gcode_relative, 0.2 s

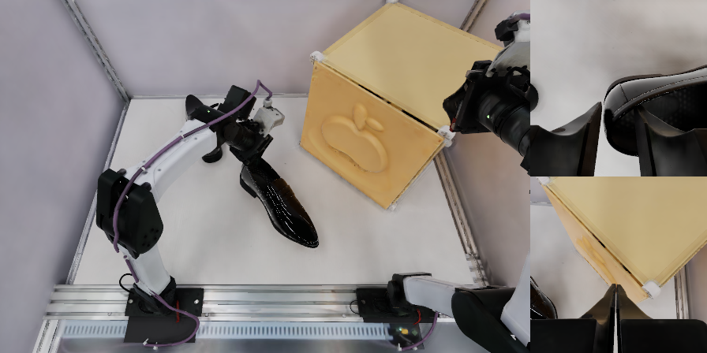R 255 -285 479, 93 7 -37, 8 -100 1, 0. L 359 69 155, 31 -42 -85, -77 -63 3, 31. Camera -114 16 859, 51 3 -86, 1 -100 -3

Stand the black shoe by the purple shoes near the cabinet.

T2 G91 G1 X0.3 Y0.3 Z-0.2 A0.0 B-0.1 C0.1 S0.0
